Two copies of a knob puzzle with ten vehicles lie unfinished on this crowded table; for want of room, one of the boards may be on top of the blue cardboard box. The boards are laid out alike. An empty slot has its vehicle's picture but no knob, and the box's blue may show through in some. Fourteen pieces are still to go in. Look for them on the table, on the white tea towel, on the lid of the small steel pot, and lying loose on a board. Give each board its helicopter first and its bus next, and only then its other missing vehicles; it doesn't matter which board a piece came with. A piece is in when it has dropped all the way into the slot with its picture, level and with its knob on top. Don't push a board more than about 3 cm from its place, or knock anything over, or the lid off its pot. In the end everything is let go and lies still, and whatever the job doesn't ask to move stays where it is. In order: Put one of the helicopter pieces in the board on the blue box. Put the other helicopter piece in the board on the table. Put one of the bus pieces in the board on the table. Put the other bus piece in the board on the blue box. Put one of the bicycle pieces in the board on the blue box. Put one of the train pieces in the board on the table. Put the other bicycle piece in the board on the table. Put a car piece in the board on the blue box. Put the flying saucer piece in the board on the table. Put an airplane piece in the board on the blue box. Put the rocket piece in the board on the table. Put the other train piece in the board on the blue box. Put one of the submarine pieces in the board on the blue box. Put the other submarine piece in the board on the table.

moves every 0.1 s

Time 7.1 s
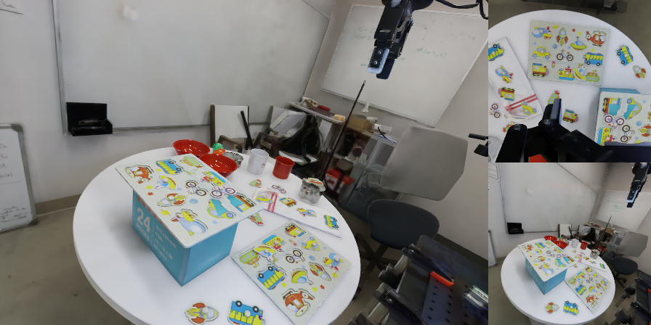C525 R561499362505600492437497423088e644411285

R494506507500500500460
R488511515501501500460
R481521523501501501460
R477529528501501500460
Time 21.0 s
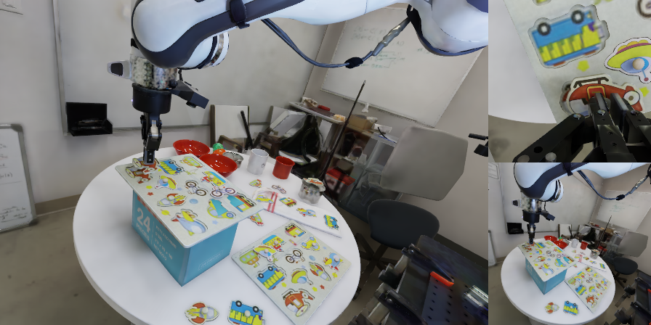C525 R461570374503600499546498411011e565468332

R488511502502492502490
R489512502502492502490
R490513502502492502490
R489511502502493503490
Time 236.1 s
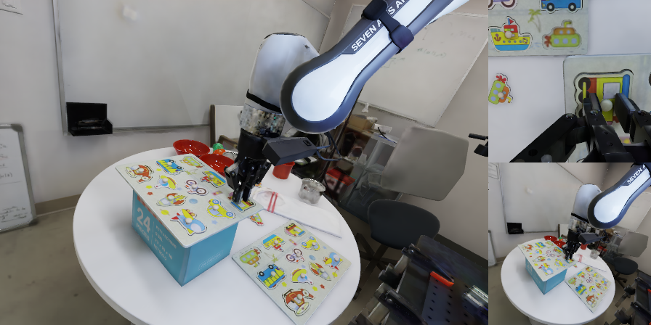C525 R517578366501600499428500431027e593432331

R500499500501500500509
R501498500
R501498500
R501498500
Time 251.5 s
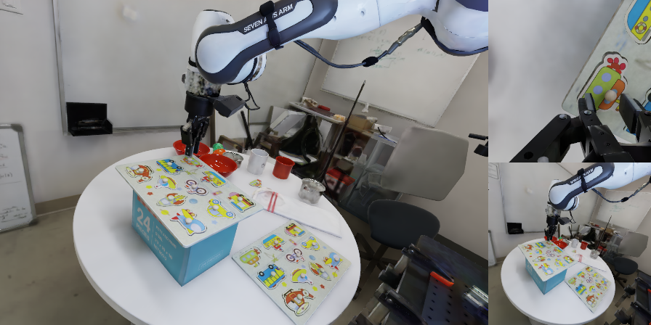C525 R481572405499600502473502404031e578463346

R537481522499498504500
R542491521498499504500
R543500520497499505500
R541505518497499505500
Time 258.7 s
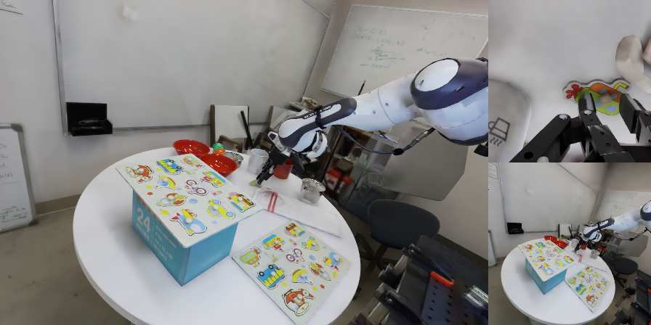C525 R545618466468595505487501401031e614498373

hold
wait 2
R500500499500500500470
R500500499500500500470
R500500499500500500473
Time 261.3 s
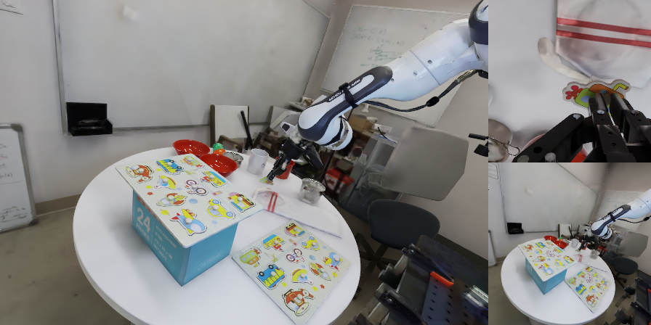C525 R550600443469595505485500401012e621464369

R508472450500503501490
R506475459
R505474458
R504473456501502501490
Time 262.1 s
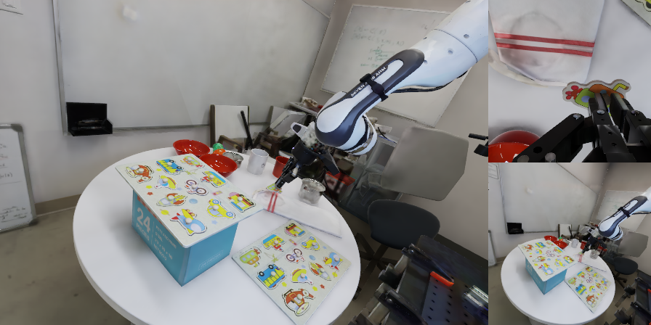C525 R552593419470595505482500402012e623448361

R502474453501503501490
R501476461
R501476460
R501477458502502501490
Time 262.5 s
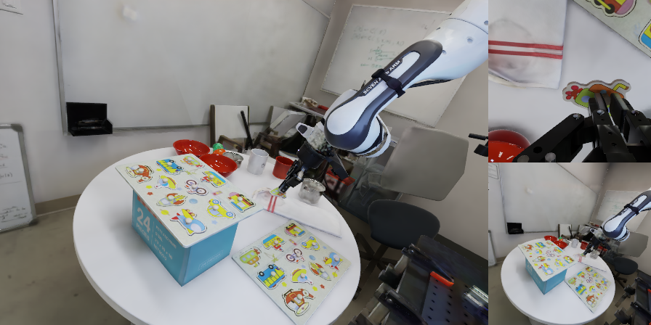C525 R553590408470595505480499402012e622442357

R500477453502502501490
R500480462502502501490
R499481460503502501490
R497482459503502501490
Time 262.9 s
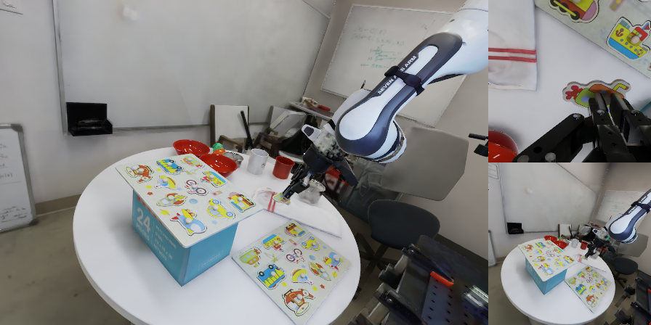C525 R553588396469595505479499402012e622437353

R496483453503502501490
R495484461
R494487461
R492490460
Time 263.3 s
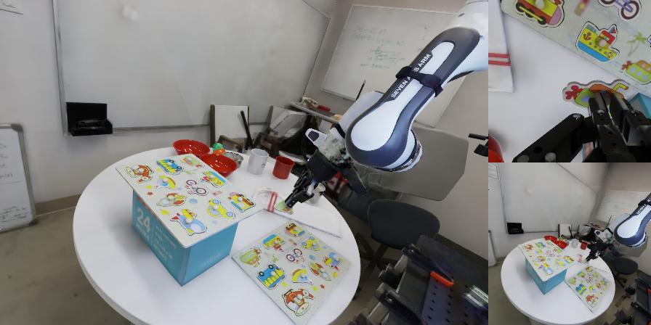C525 R552587384469595506478499403012e618434349

R490494456502502500490
R492494466
R490501469503502500490
R487508473503502501490
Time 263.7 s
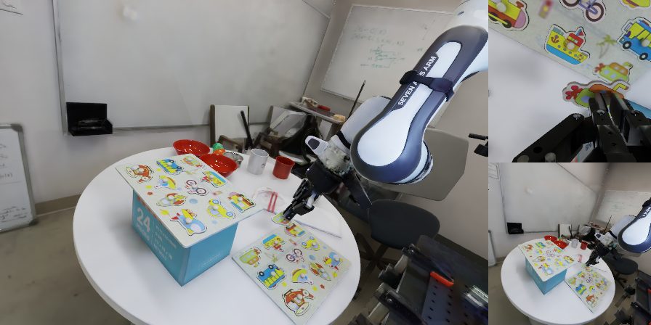C525 R550589372470595506476499403012e612434347

R484516471503502501490
R485514477
R481523483
R479529489
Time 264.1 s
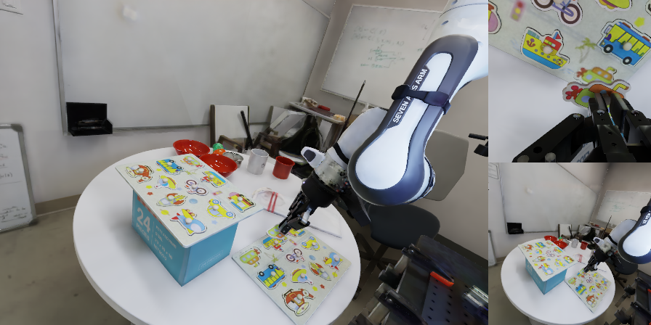C525 R547594364471595507476499403012e603438347

R475535494502502502490
R476531497502502502490
R475531500502502502490
R477528503502502502490
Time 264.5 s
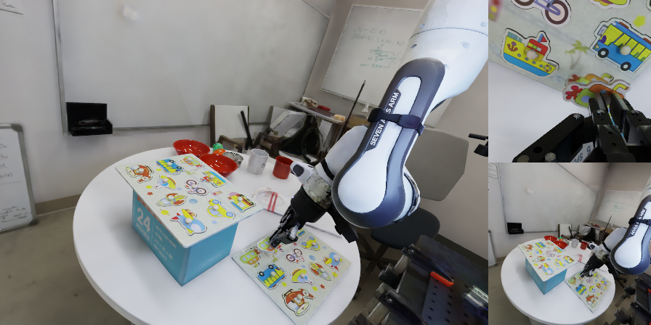C525 R543603362471596507475500403012e596446349

R478524505502502502490
R480521506502502502490
R482517505501502503490
R485511504501501503490
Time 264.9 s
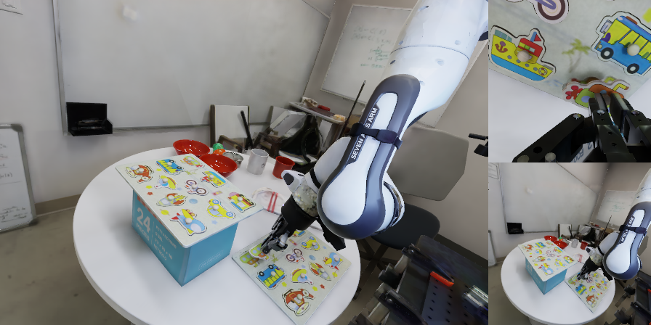C525 R540609363472596508474500404012e591452351

R486509504502501503490
R487508504502501502490
R487508503502501502490
R487508503502501502490
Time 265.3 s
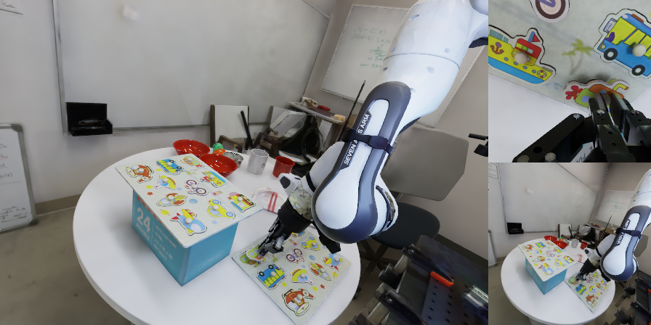C525 R539612363471596508473500404012e590455352

R487508503502502502490
R488507503502502502490
R489504502502501502490
R490502502502501502490
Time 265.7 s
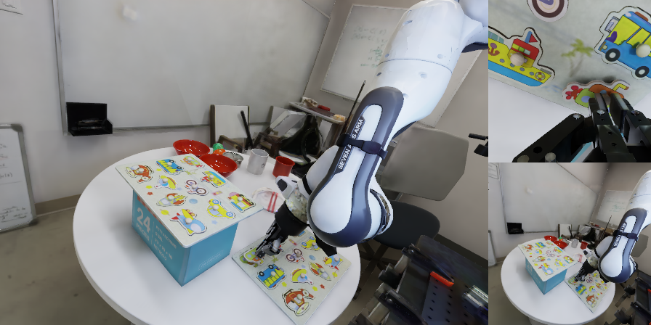C525 R538614364472596508472500404012e589457352

R491500502502501502490
R491499502502501502490
R491499502
R493499501
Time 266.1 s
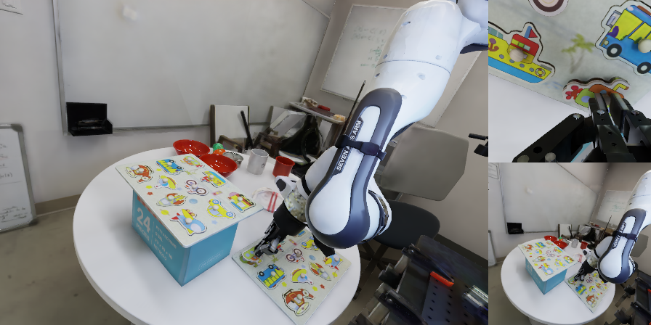C525 R537614364471595509472501404012e588458352

R495500500
hold
hold
hold
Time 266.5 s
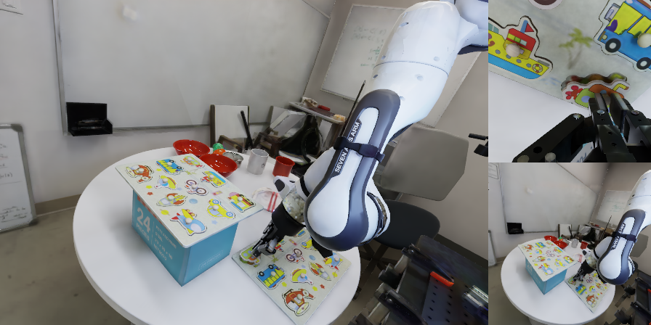C525 R535614364470595510472501404012e587458352

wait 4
R500502500
R500505500
R500505500
R500505500
R499505500
R499504500
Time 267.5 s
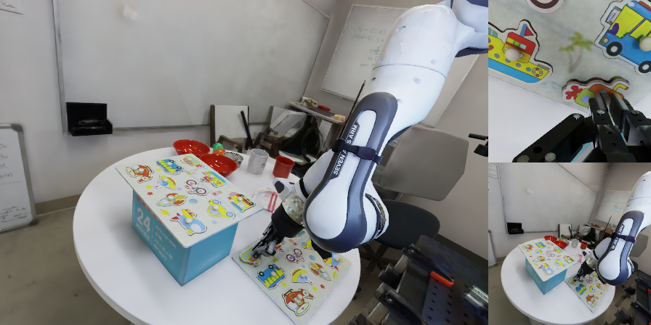C525 R536615364470595510471501404012e587459352

R499503501
R499502501
R500502501
hold
R500502500
R499502500
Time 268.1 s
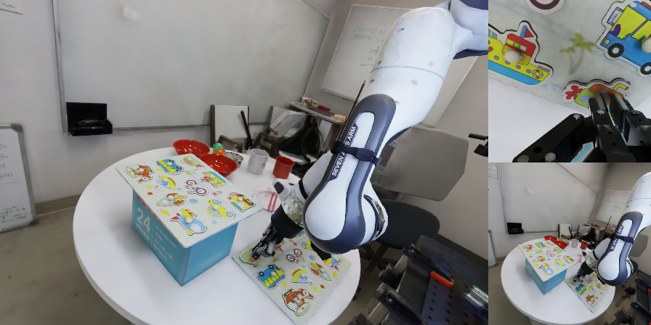C525 R536616364470595510471501404012e587460353

R499502500
R499502500
R499502500
R499502500
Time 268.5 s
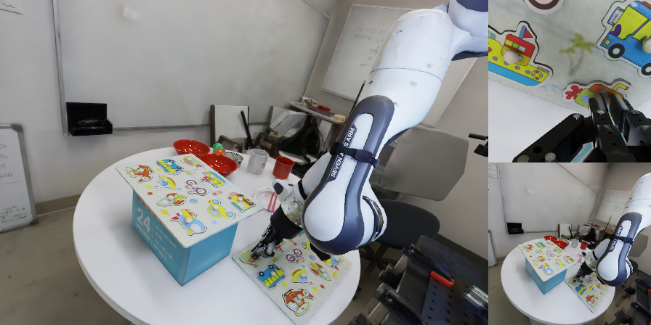C525 R536617364470595510471501404012e587461353

R500503500
R500502500
hold
hold
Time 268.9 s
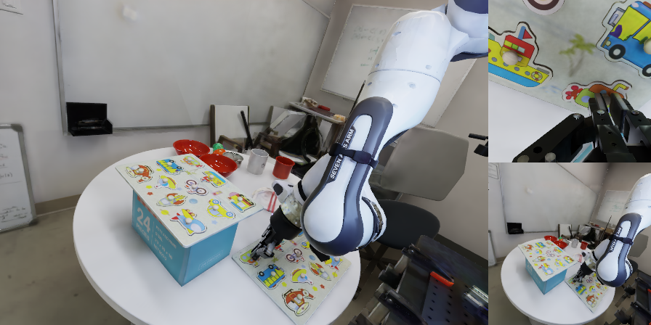C525 R536617364470595510471501404012e586461353

hold
R500501499500499500519
R500501500500499500519
R500501499500500500519
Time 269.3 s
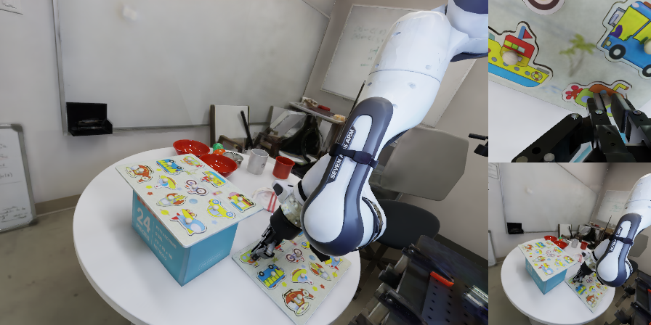C525 R536617364470595510471501404020e586461353

R500500500500500500516
R500500500500500500507
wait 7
R502494499
R503490499
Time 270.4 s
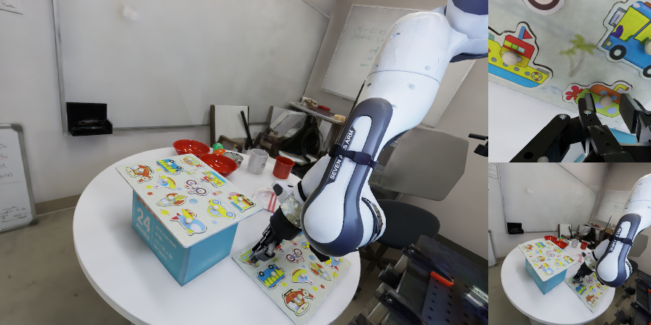C525 R535617364470595510471501404031e586461353

R507479497
R511468496
R516453493
R521441492
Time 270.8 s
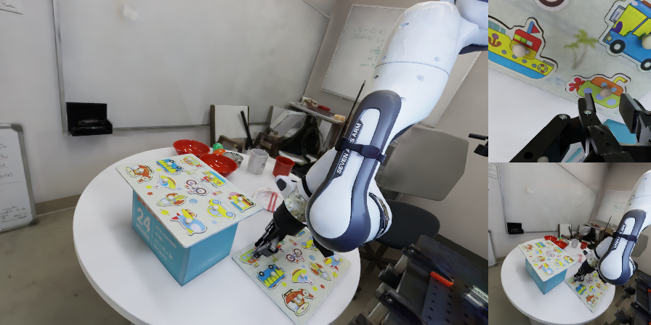C525 R537612365470595512472503404031e588456351

R524434489
R526431487497501500500
R528433485496501499500
R529437484496501498500
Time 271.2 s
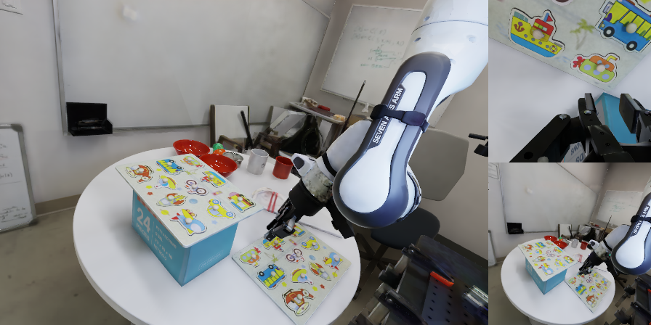C525 R540595364468594513472503404031e596442346

R527447485496501497500
R524455486496501497500
R519470488497501497500
R515481490497501498500
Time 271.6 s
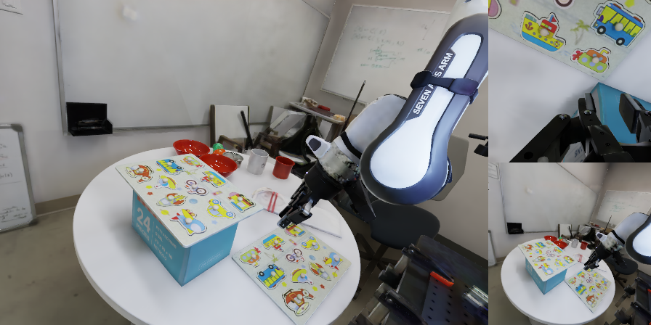C525 R544584363468594512472503404031e604431339

R512490491497501498500
R509494491496501498500
R508495493497501498500
R506495494497501498500
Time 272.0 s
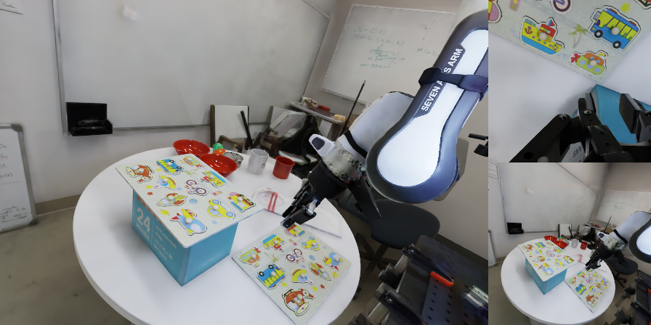C525 R546584362469594511472502404031e605429338

R505494495
R504495497
R503496498
R501498499
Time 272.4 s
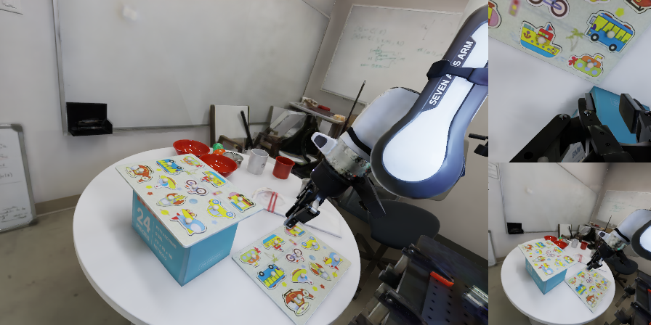C525 R547582361470595510471501404031e607427336

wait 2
R499502500
R499502500
R499502500
R499502500
R499502500
R499502500
R499502501
R499502501
R499502500
R499502501
R499502501
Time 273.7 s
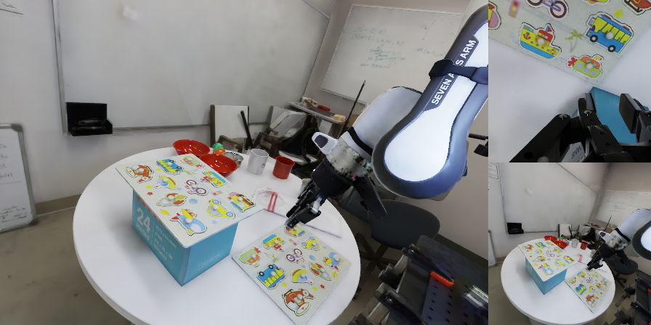C525 R547582360470595510471501404031e607427336

R498501501
R498501502
R498500502
R498500502
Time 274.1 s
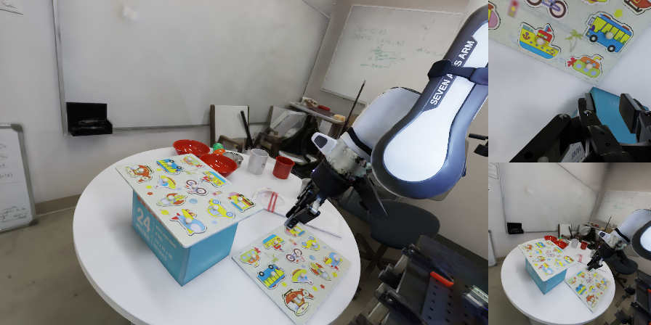C525 R547582360470595510471501404031e607427336

hold
hold
hold
hold
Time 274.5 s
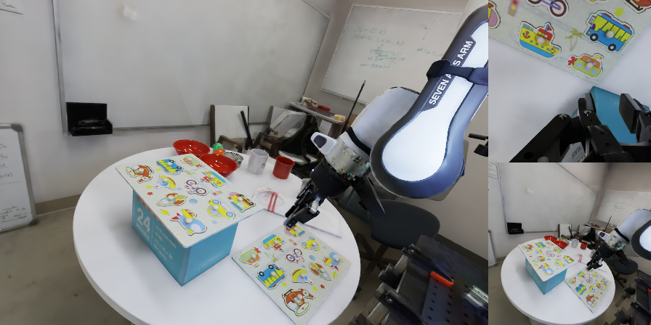C525 R547582361470595510471501404031e607427336

hold
hold
hold
hold
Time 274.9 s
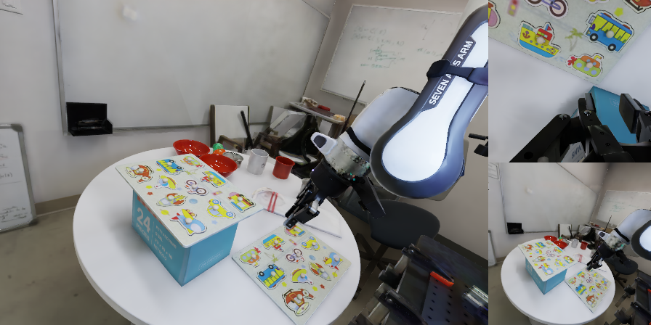C525 R547582360470595510471501404031e607427336

hold
hold
hold
hold
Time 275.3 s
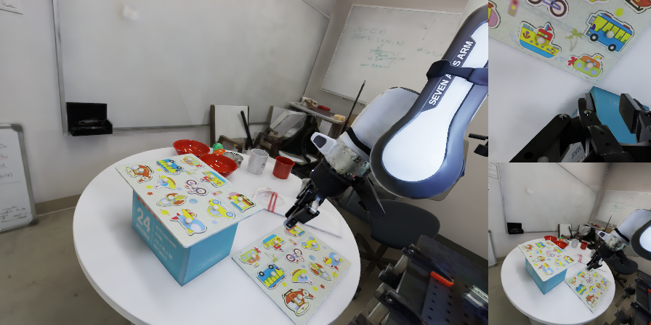C525 R547582361470595510471501404031e607427336

hold
hold
hold
hold
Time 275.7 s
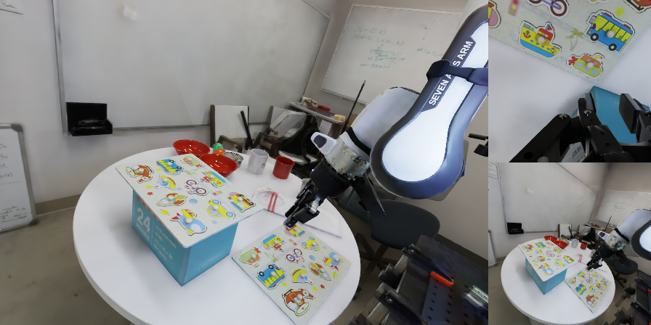C525 R547582361470595510471501404031e607427336

done
